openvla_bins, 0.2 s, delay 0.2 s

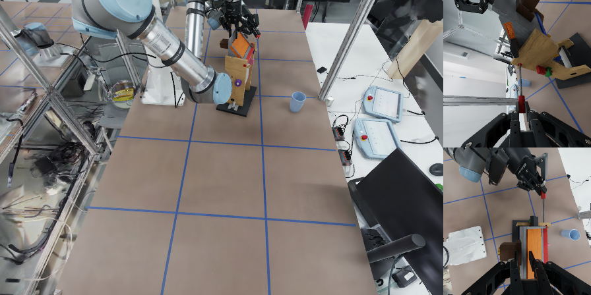R 59 -560 1139, 6 52 85, 95 23 -20, 29. L 204 -651 1310, 55 83 -6, -47 37 80, 17. Camera 1008, 0 -58 -82

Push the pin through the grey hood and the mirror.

128 128 128 128 128 128 83 127 133 125 128 128 128 1
